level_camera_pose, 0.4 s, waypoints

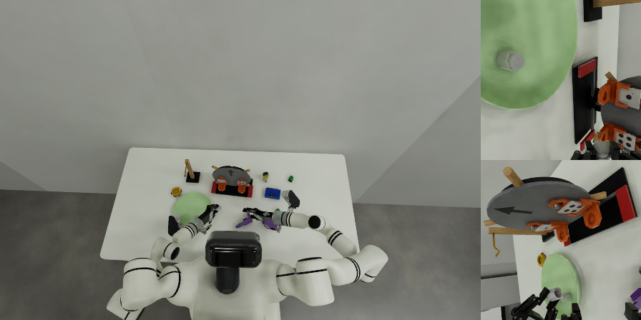R 30 1188 390, -77 56 30, 52 83 -21, 55. L -124 1208 418, 45 58 67, 13 -79 60, 21. Camera 1330, -1 87 49, 100 1 0
R508797347423556530552583479055 L469802355545558567513421560021

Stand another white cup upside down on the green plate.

R522803343426558535567570524057 L454804361528567569560432542016
